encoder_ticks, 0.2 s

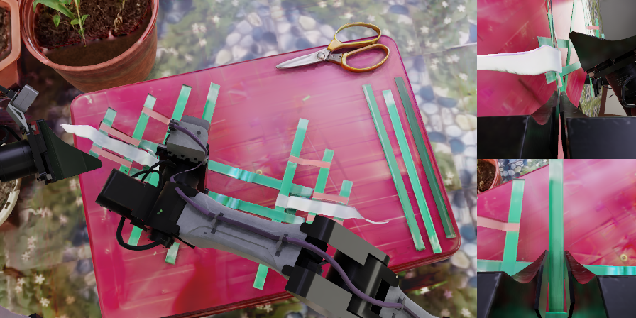R joints 65 134 104 -41 63 69, 333 75 73, 87 -25 -43, -28 -96 1, 16. L joints 19 102 50 -23 72 5, 309 245 98, 38 -88 -30, -21 -40 89, 2. Camera 31 8 1036, 28 0 -96, -1 -100 0
2784,3574,3228,1580,2768,2834,16,2260,3210,2618,1783,2869,2109,2

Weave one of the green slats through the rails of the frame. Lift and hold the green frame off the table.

2784,3575,3239,1558,2782,2841,0,2260,3210,2618,1783,2869,2109,0
